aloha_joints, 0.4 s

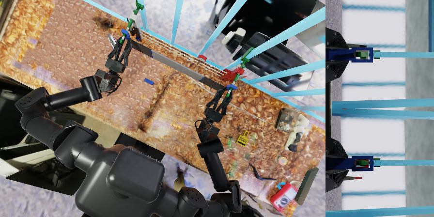R joints -12 -57 46 -121 -34 -17 -48, 518 -196 234, 98 7 18, 8 -100 -1, 22. L joints 24 68 -13 -124 38 -28 47, 475 339 238, 98 8 18, 8 -100 -1, 22. Camera 295 32 996, -1 -1 -100, 52 -86 0
[0.414, 1.179, -0.220, -2.166, 0.658, -0.493, 0.822, 0.21, -0.210, -0.987, 0.795, -2.116, -0.591, -0.295, -0.835, 0.21]

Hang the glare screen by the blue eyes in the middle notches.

[0.364, 1.160, -0.237, -2.146, 0.674, -0.469, 0.793, 0.00, -0.218, -0.953, 0.773, -2.091, -0.597, -0.272, -0.805, 0.00]
